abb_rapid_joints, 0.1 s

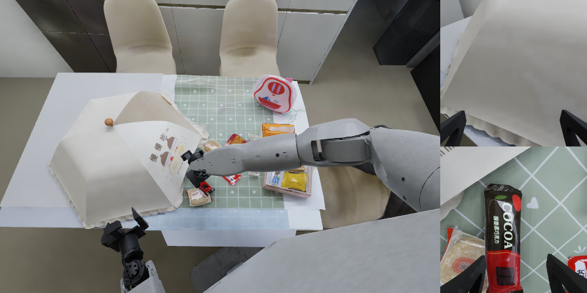R joints -33 -29 79 78 -103 -35 -52, 464 -61 70, 12 1 -99, 17 -98 1, 57. L joints -27 5 1 -97 6 0 -1, 449 260 170, 94 2 -34, 2 -100 0, 89. Torso joints -42. Base. Head -32 64. Camera 181 20 964, 37 -23 -90, -53 -85 0
T_ROB_R: MoveAbsJ [-33.2,-29.1,78.6,78.4,-102.6,-35.4,-52.1], vmax, fine, tool0;
T_ROB_R: g_MoveTo 56.8;
T_ROB_L: MoveAbsJ [-26.9,5.1,0.6,-96.8,5.5,0.0,-1.3], vmax, fine, tool0;
T_ROB_L: g_MoveTo 88.9;
Set_torso [-42.4];
Set_base [0.0,0.0,0.0];
Set_head [-31.7,64.3];

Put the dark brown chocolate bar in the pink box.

T_ROB_R: MoveAbsJ [-33.7,-28.4,78.4,77.3,-102.6,-34.7,-52.1], vmax, fine, tool0;
T_ROB_R: g_MoveTo 57.8;
Set_base [-0.2,0.0,0.0];
Set_head [-31.5,64.4];
